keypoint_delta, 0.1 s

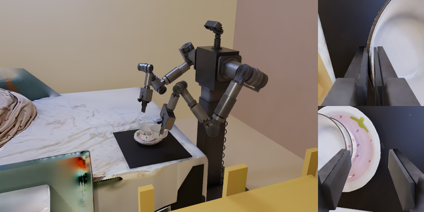R -111 708 1850, -16 95 -25, -34 19 92, 30. L 15 730 1541, -30 94 15, -17 -21 96, 4. Camera 905, 0 34 94, 100 0 0

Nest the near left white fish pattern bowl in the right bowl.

R502503500501499496498501505 L455492570502501500500500509
